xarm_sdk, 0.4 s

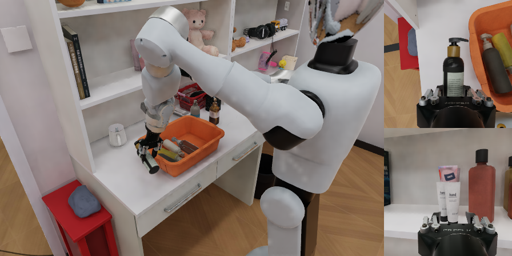R 762 -135 392, 99 10 -3, 9 -100 -3, 56. L 529 219 144, 27 5 -96, -24 -96 -12, 41. Camera -159 778 835, 54 -66 -53, -78 -63 0
right.set_servo_cartesian([762.3, -134.8, 392.0, -137.1, -87.4, -37.4])
right.set_gripper_position(470)
left.set_servo_cartesian([528.8, 219.1, 143.6, -172.8, -14.3, -15.9])
left.set_gripper_position(341)

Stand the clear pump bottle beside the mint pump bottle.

right.set_servo_cartesian([703.2, -135.7, 384.1, -153.0, -83.5, -21.4])
right.set_gripper_position(703)
left.set_servo_cartesian([556.4, 192.3, 188.3, -173.1, -26.3, -17.0])
left.set_gripper_position(192)
